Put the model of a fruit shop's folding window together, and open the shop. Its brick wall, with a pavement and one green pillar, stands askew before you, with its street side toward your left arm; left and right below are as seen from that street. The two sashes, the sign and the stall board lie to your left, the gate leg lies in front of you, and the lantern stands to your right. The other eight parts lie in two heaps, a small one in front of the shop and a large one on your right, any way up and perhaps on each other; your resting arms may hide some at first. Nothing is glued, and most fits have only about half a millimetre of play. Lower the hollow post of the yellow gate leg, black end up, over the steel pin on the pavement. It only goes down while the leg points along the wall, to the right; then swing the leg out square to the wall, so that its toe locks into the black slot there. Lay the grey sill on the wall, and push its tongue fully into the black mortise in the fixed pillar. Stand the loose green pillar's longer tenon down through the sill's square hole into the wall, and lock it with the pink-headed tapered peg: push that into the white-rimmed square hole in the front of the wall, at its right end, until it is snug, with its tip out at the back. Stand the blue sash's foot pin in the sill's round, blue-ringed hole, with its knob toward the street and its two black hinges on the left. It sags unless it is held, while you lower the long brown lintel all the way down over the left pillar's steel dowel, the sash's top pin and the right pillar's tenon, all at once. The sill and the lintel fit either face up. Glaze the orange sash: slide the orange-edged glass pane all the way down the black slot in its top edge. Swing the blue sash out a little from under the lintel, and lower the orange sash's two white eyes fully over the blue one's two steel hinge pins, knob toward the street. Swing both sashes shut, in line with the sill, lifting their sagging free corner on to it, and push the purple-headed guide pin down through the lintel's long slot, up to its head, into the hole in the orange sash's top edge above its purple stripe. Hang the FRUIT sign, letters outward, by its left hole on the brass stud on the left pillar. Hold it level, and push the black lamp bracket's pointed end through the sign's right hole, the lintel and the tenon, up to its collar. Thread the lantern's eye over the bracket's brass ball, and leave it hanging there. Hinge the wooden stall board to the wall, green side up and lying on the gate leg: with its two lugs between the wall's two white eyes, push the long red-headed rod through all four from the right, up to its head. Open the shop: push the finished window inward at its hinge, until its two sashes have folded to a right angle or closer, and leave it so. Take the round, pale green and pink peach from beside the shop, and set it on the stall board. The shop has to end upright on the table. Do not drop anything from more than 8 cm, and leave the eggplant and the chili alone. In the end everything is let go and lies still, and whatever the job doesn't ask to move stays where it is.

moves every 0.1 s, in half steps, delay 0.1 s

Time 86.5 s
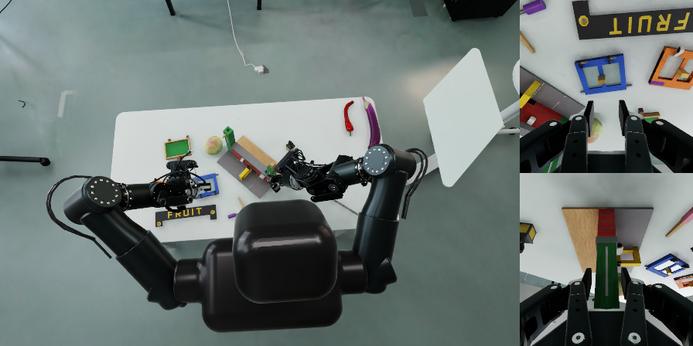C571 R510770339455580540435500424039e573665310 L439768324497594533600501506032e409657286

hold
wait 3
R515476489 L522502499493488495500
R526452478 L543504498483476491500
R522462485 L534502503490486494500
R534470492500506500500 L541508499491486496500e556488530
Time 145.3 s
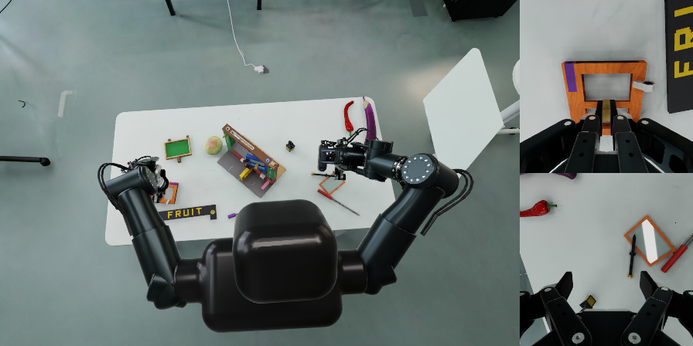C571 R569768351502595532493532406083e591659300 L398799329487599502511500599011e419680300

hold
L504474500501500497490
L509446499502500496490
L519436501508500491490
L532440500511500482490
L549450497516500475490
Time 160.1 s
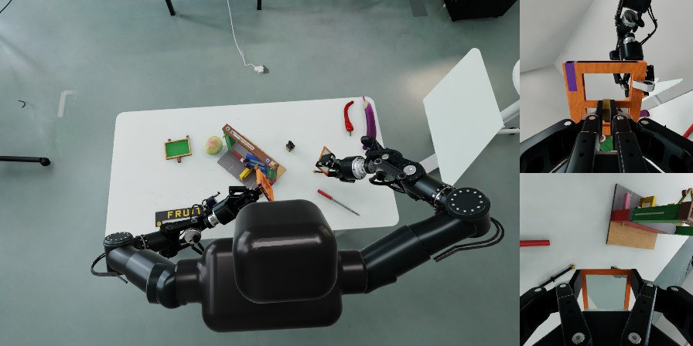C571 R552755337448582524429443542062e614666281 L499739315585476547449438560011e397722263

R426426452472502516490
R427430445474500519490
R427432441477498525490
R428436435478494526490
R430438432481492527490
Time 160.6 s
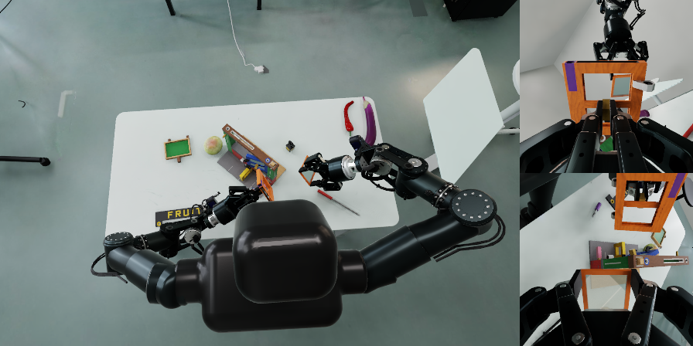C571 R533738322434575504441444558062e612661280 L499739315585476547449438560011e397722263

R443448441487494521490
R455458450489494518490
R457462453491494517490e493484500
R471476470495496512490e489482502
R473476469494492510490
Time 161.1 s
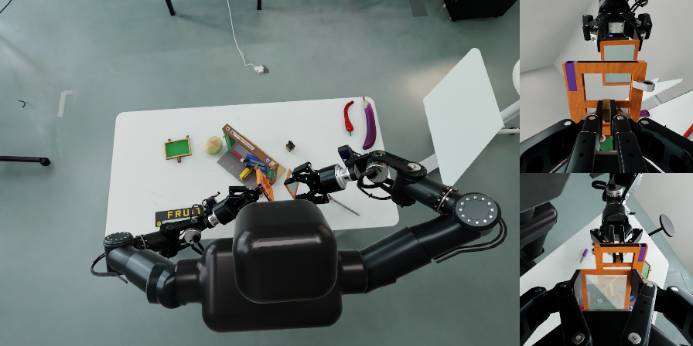C571 R521727309422562493448441561062e612660279 L499739315585476547449438560011e397722263

R463468459491490512490
R457466449492490514490
R473480469496494509490
R478480474495494507490
R473476469493492508490
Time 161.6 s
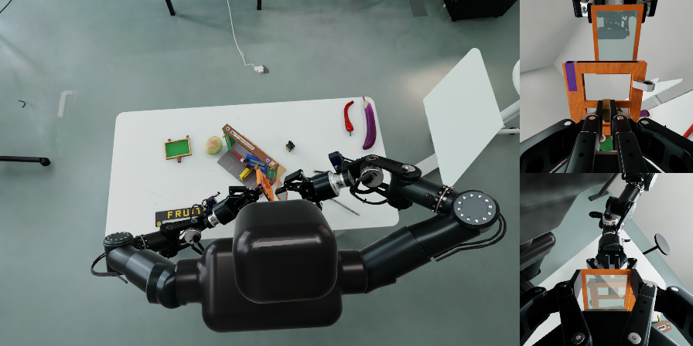C571 R512720300417553484449439561062e610658280 L499739315585476547449438560011e397722263

R472478468495492507490e483484510
R482486480497496506490e483484507
R486490483498494504490
R486490483498494504490
R484488484498496504490
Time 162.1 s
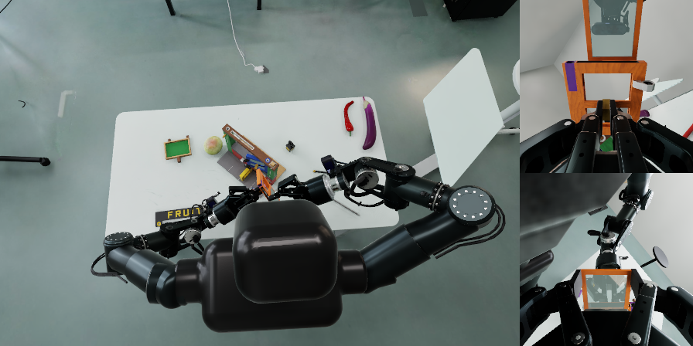C571 R508716294415548477449439561062e607655282 L499739315585476547449438560011e397722263

R488490486498496504490
R490492490
R492494493497498502490
R488498495498496504490
R486502496498496504490
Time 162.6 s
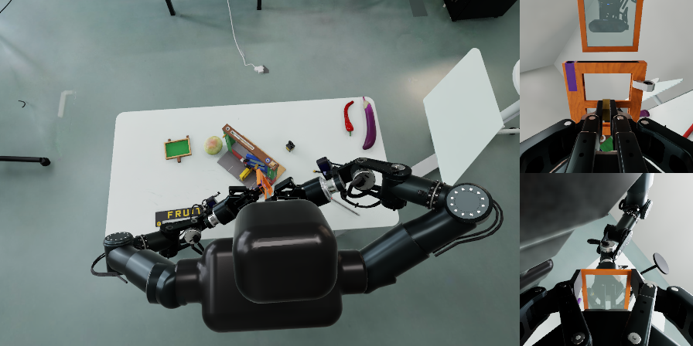C571 R505714291415545473449439560062e606654283 L499739315585476547449438560011e397722263

R487504498
R493502500
hold
hold
hold
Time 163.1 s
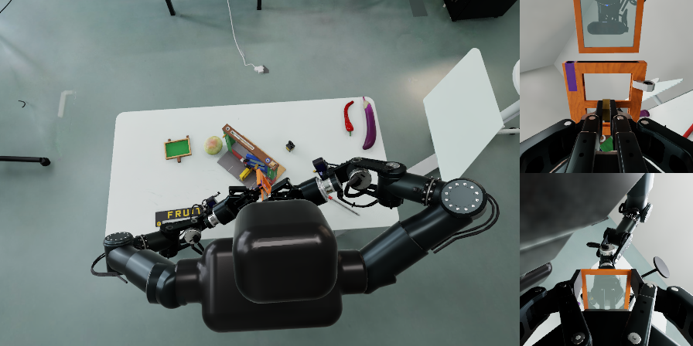C571 R503714290415544472449439560062e604654285 L499739315585476547449438560011e397722263

R500502504498498501490
R501502506
R500504504
R500504504
R499504505
R500506507
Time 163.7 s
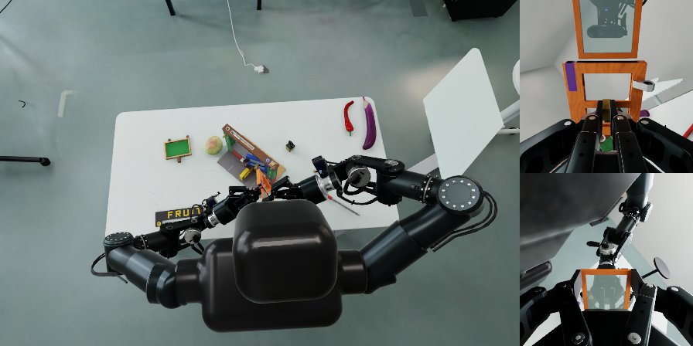C571 R503715292415543471448439560062e603655287 L499739315585476547449438560011e397722263

R500506507
R500506507
R499508505
R499508505
R500508507
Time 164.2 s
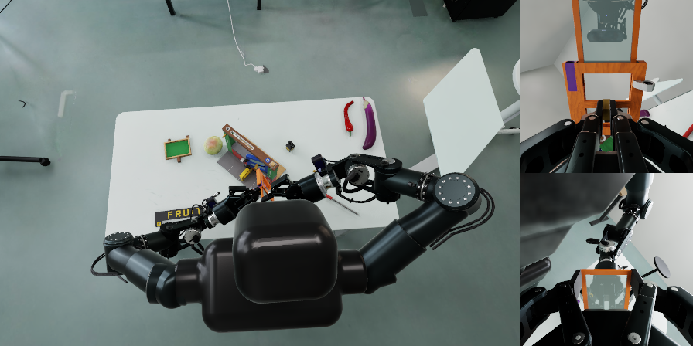C571 R503717293415543471448439560062e602656289 L499740315585476548449438560011e397722263

R501508509
R500506507
R500506507e506514506
R498508508e504516507
R500508507
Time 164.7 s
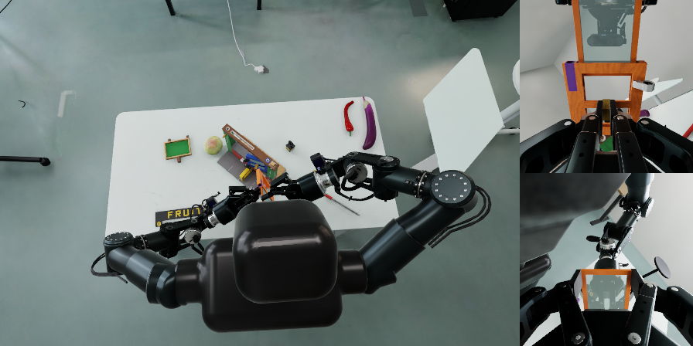C571 R503719295415543470448439560062e602657291 L499740315585476548449438560011e397722263

R500504504
hold
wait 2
R500512512
R499522522
R497516515
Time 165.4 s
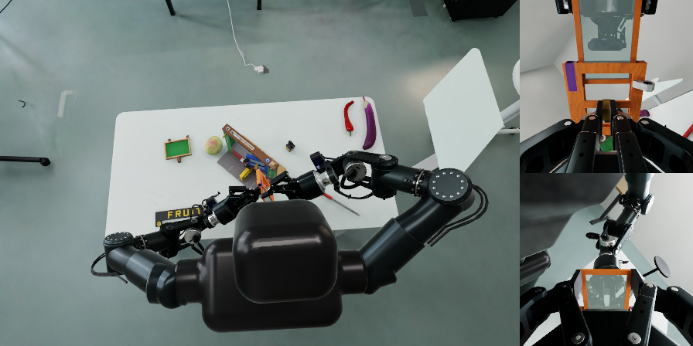C571 R503721297415543471448439560062e602659292 L499740315585476548449438560011e397722263

R498514513
R497516515
R498518517e501524513
R499510510e507522508
R501508509
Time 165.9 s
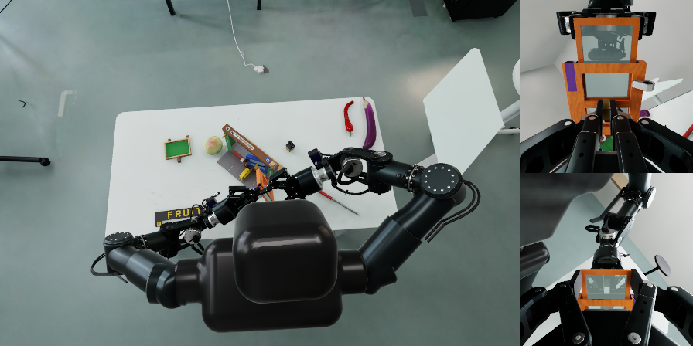C571 R502725301415543470448439560062e600662296 L499739315585476548449438560011e397722263

R501510509
R499512510
R499510510
R499510510
R499508505
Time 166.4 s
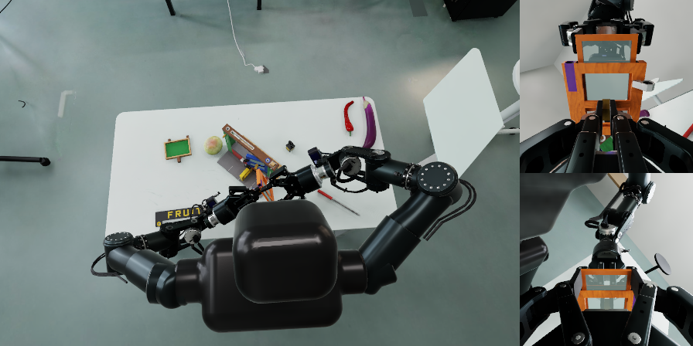C571 R502728304415543471448439560062e600665297 L499740315585476547449438560011e397722263

R499504503e505512501
Re506510499
hold
hold
hold
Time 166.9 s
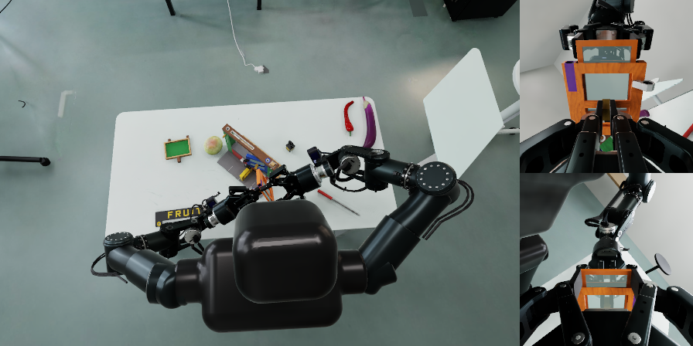C571 R502728304415543470448439560062e600667298 L499740315585476547449438560011e397722263

R500500500501500502514
R500500500501500502514
R499498498498500501512
hold
hold
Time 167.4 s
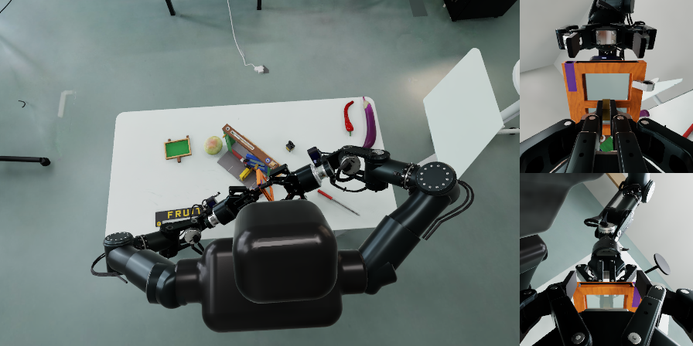C571 R502728304414543471449439560075e600667298 L499740315585476547449438560011e397722263

hold
hold
R524490509 L484506512490490499490
R547480517502500499500 L468512521477480497490
R557488534507506492500 L461514520471476498490
R557498539509508488500 L462512518469478499490e482498445
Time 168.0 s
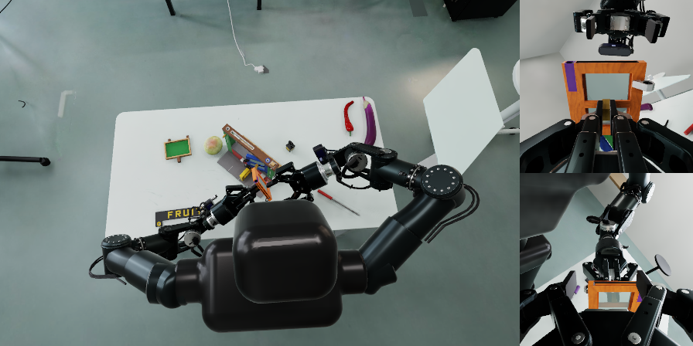C571 R508726306415544470448439559075e603666295 L495741318580481557443445561011e396722260

R552514542511508482500 L463510517469480499490e483498443
R548528544512510477500 L461512516468478500490
R545538546516512472500 L463512517469478499490
R542544545517512469500 L464512518471480498490e493496467
R524524525509506483500e486474499 L479508512483488498490e498504469
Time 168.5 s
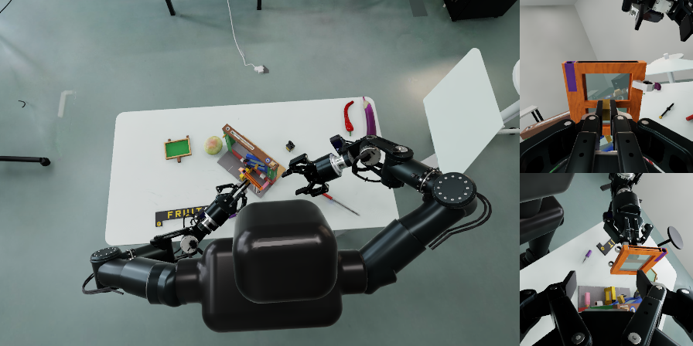C571 R521733317424563483441444557075e605662290 L486744323567499575430463561011e392720252

R523524524509506483500e480470502 L475514517482486497490
R534540538515510473500 L466522529474480494490
R523526524509506483500 L477510520486486496490
R521524520507506484500 L476516526490486494490e510520478
R531536533512508477500e475476505 L464530542483480491490e518530476
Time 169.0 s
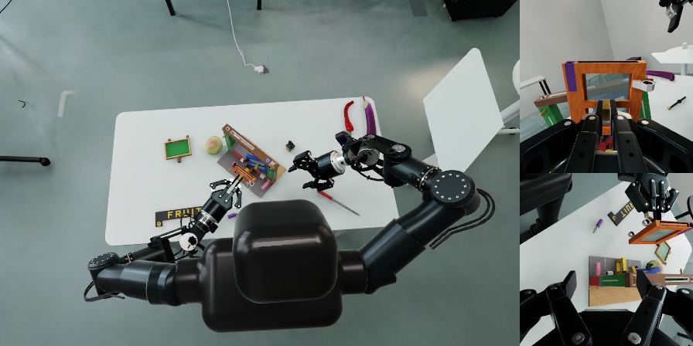C571 R528740324435576494435449557075e602657290 L480747329556509582421475557011e392721248

R523526524511506482500e472474507 L471528533487482494490
R524526521510506481500 L475526533491484492490
R529534530512508477500 L468536544490482487490
R524528525510506481500 L471530542494484490490
R528532528509506479500 L477530544496486489490e529534495
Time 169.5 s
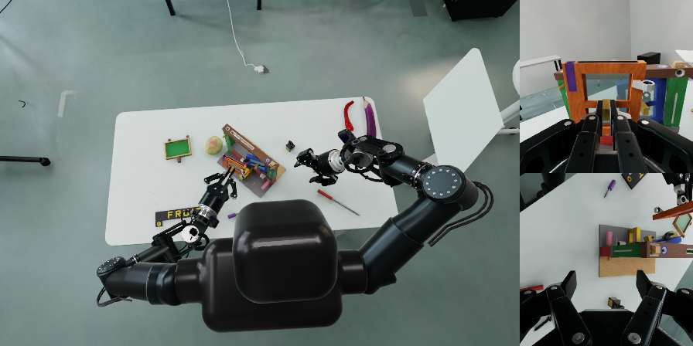C571 R534748331451587507430456557075e597653292 L472755338544514589412488545011e397727246

R537542536514508471500 L474534552496484486490e537540497
R525528523510506481500 L481526534497488490490
R523528519509506483500 L495518528499492494490
R536540535514510476500e460494523 L499516535499494494490
R524530521506506483500e464494518 L501510525500496496490
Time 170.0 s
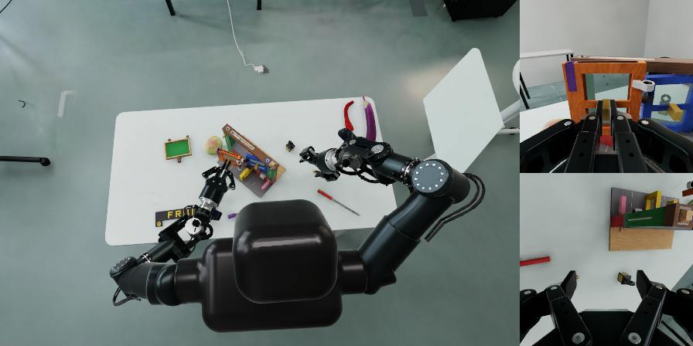C571 R542757339469593519427464558075e592652295 L468761348536513593407497536011e403733246

R519524517504504484500 L507502519
R526526524510506481500 L511502519
R525528523508506482500 L513502518e520514507
R516518512505504488500 L509502511e516512500
R513516511504504491500 L503504505
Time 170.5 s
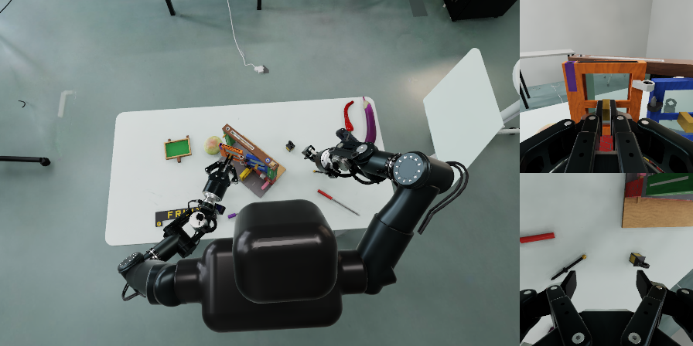C571 R547763344484595526425471559075e584653300 L469762353535512593406498535011e407736249

R513516511504504491500 L498504501
R513514511504502491500
R510512510503502494500
R509510508503504494500
R511510507503504494500
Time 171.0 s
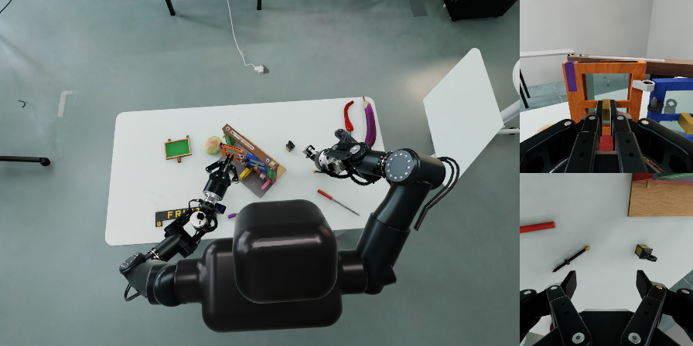C571 R550766347492595531424474560075e581654302 L470762353535512593406498535011e408737249

R509510508503502494500
R509510508503502494500
R505506504
R503502501
hold
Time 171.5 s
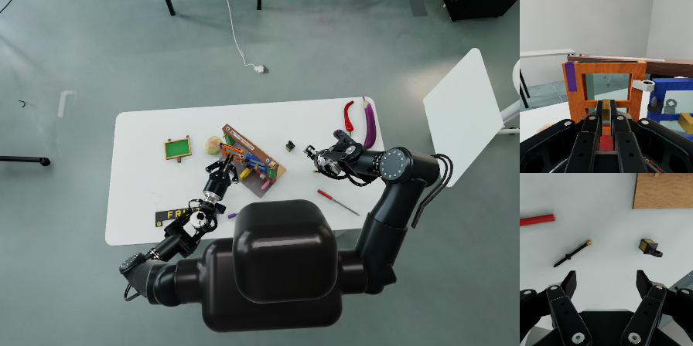C571 R551768349496594533424476560075e579655304 L470762353535512593406498535011e408737249

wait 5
L504500500
L506502499
L510502497499498498490
L510502497
L511500496
L511500496
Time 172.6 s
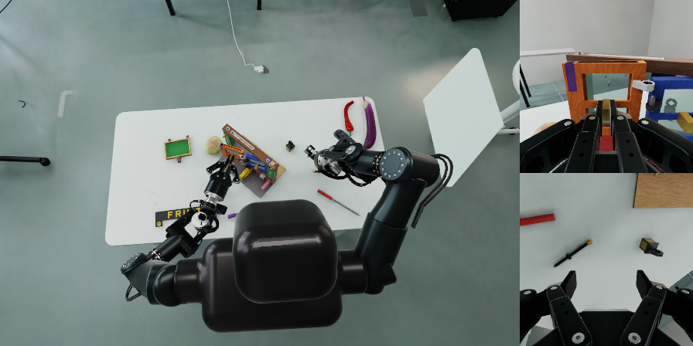C571 R551768349497594533424476561075e579655304 L470763353534512593406498534011e408737249

L513500495
L513500495
L510504497
L506506499
L503510498e511508491
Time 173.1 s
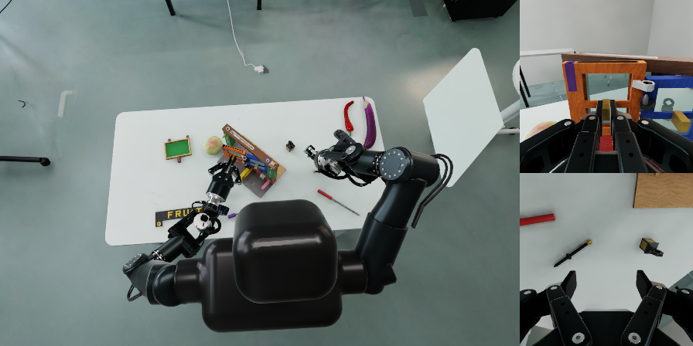C571 R551768349497594533424476561075e579655304 L472764352534512593406498534011e409738249

L503510498e511508491
L502512499
L503510501
L503510501
L503512501
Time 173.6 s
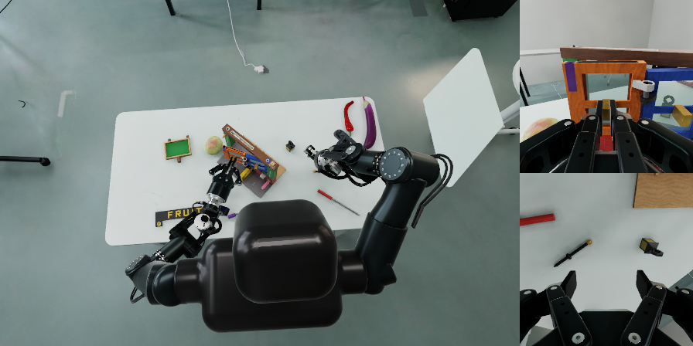C571 R551768349497594533424476561075e579655304 L472766352534512593406499534011e411739248

L502514499
L502514499
L502512499
L503504501
hold
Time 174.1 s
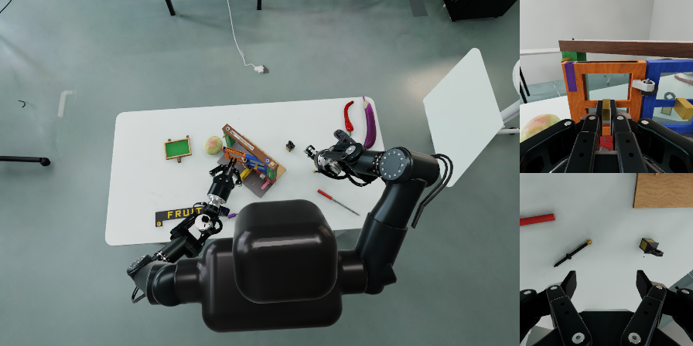C571 R551768349497594533424476561075e579655304 L472768352534512593406498534011e412740248

hold
L506500510500508500490
L509498520498518501490
L509496523499522503490
L508498521501520502490
L509498520500520500490
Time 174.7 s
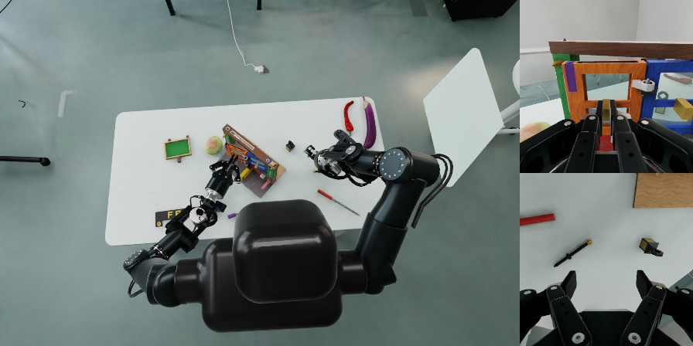C571 R551768349497594533424476561075e579655304 L474768356544513589411499545011e410738253

L510498522500520500490
L506498515501512502490
L507498512501510502490
L509500511500512500490
L507498512500512500490
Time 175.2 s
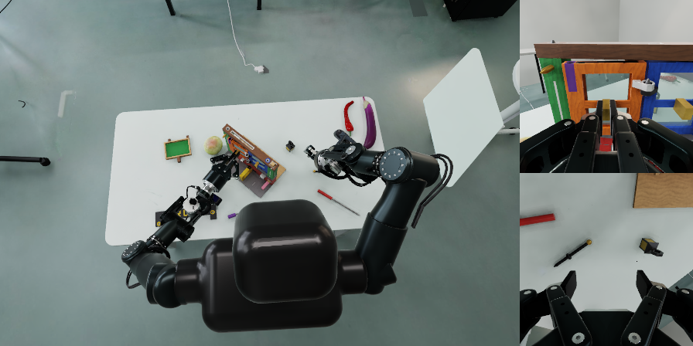C571 R551768349497594533424476561075e579655304 L476768360556513582417499556011e409735259

L507500512500512500490
L507500512500512500490
L508500514500512500490
L508500509500508500490
L505500504
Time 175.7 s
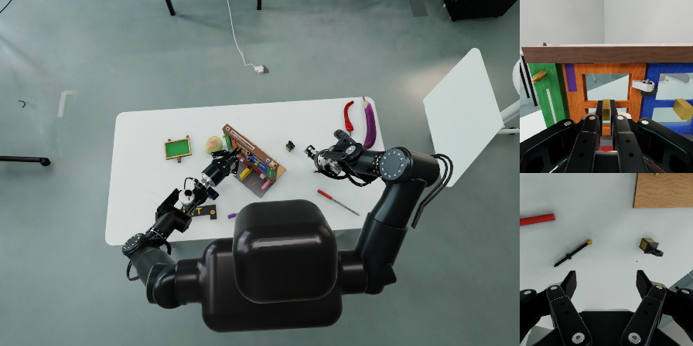C571 R551768349497594533424476561075e579655304 L477768363564513576424498564011e409734264

hold
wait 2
L502500499500500500514
L502500499500500500514
L500500500500500500511
hold
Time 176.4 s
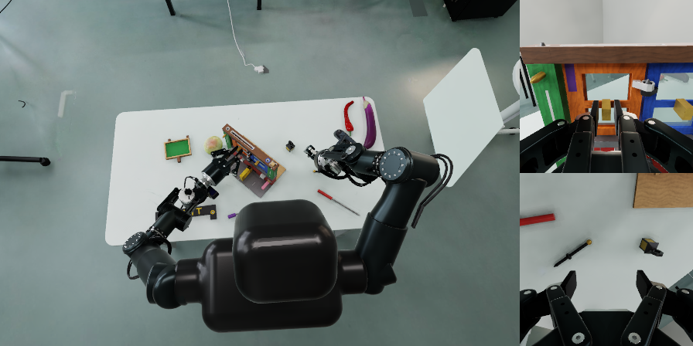C571 R551768349497594533424476561075e579655304 L477768363565513575424498565022e409734264

hold
hold
L484494479
L467488459
L461494444498498513500
L470498436496498525500
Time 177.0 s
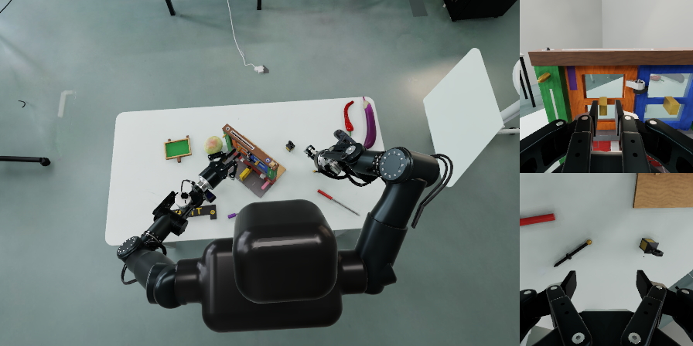C571 R551768349497594533424476561075e579655304 L474766358564513575424497565023e405732261

L502512448494502534500
L527524466494504538500
L539522475495506535510
L538520478495508535510
L535522477493512536507
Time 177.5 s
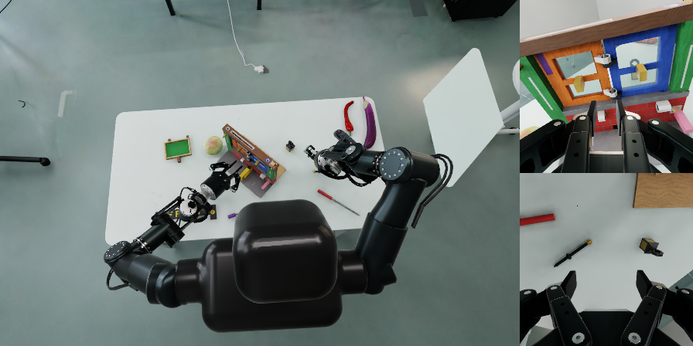C571 R551768349497594533424476561075e579655304 L477770348559535573428480567026e399727257

L535520477494514534500
L531516478493516532500
L530516476493520532500
L523514475495522531500
L517514474494522529500
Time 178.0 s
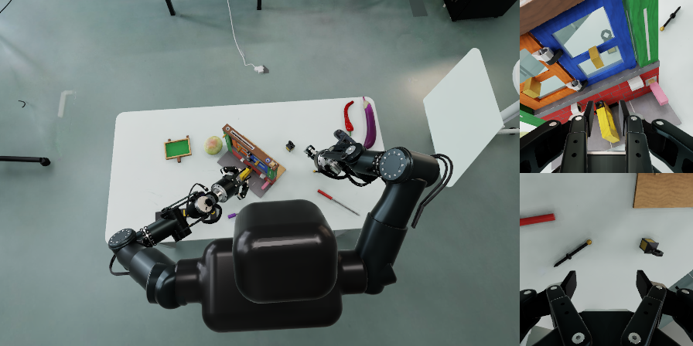C571 R551768349497594533424476561075e579655304 L484777341553558562447465577033e401726266

L512512472491524528500
L510512473491526528500
L505504488517544537500
L503496501541564543500e497428559
L495498503548570546500e501422557
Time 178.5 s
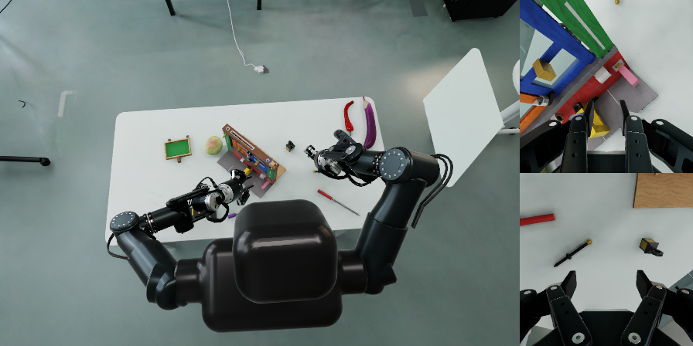C571 R551768349497594533424476561075e579655304 L488781334549573548489451587033e403717278

L494496506549572548500
L496496505547570549500
L495498503546570547500
L501498502546572547500
L499498503546570547500
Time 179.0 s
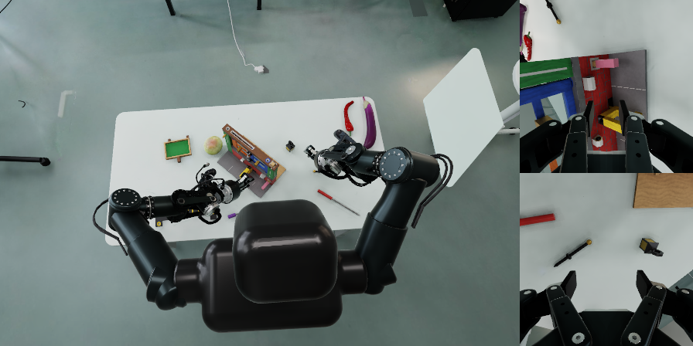C571 R551768349497594533424476561075e579655304 L488781334548573548562433541033e406700290

L499496503548570546500
L498498501548572546500e528458525
L500500500546572547500e532462523
L498500501546570547500
L498504489522552538500
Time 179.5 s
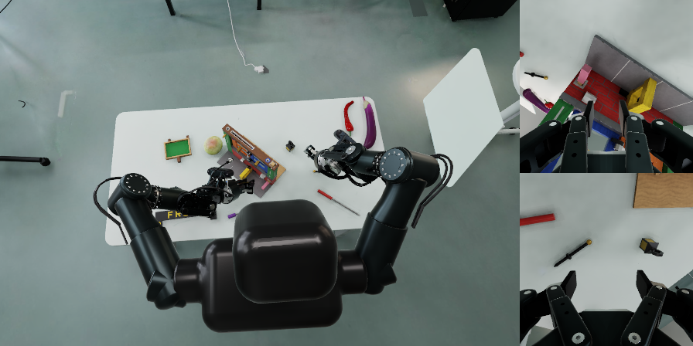C571 R551768349497594533424476561075e579655304 L488782333548573548587466464033e414689298

L497510474498532529500
L494508469492526526500
L490510467492526526500
L488506468492528526500
L484506465491530524500
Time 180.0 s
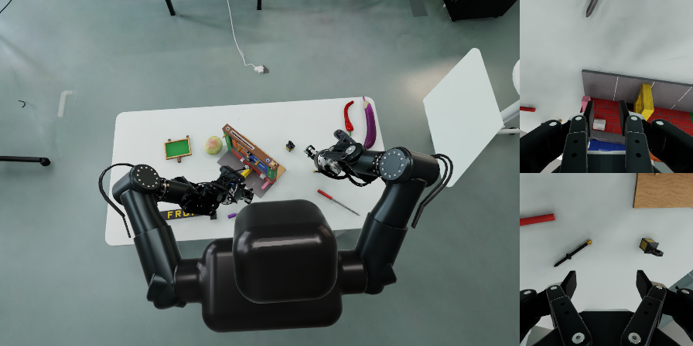C571 R551768349497594533424476561075e579655304 L485785326540586533577488438033e421680301

L480504465491528524500
L477506465492528526500
L476504463493528525500
L474504462491528524500
L471502461491530524500
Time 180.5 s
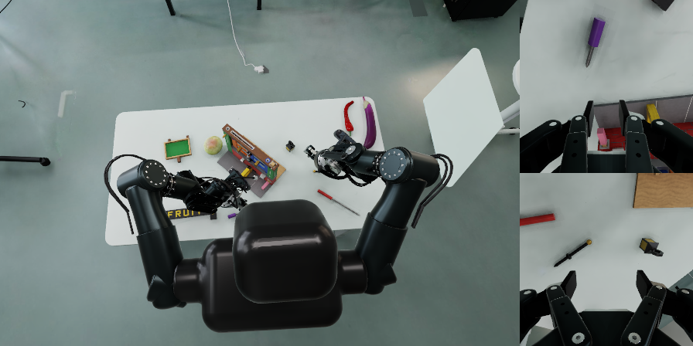C571 R551768349497594533424476561075e579655304 L479786316526595516560497420033e428673302

L470502464491530524500
L468502461489528525500
L470502464491526524500e522492501
L481500479496516514500e508498502
L490510483497510506500
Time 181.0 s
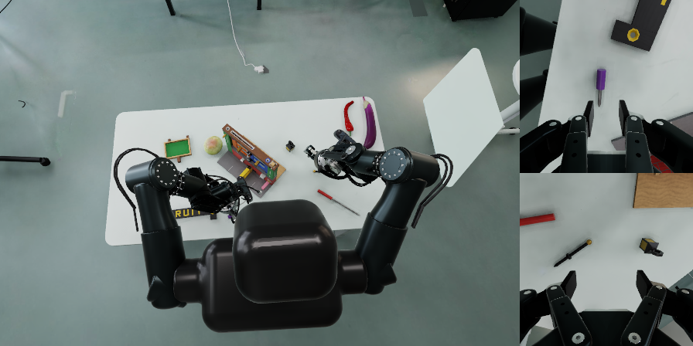C571 R551768349497594533424476561075e579655304 L471787306507600503540500408033e435669303

L487518485496510509500
L487518485494510510500
L491514489497508506500
L495514496
L497516499e489524504
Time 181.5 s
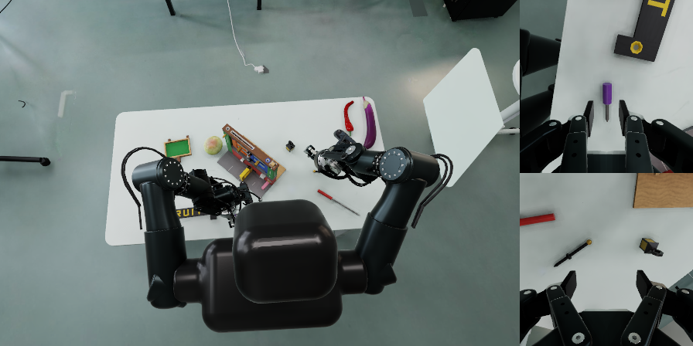C571 R551768349497594533424476561075e579655304 L468790303501600500532500405033e437672304

L500516500e486526504
L500516500
L498514501
L498508501
L500504500
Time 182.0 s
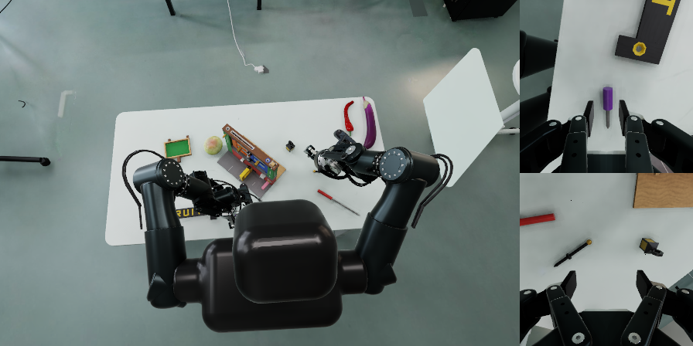C571 R551768349497594533424476561075e579655304 L468794302501600500532500405033e436676305

hold
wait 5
L501512502
L501524502501502502500
L499524498
L499520498
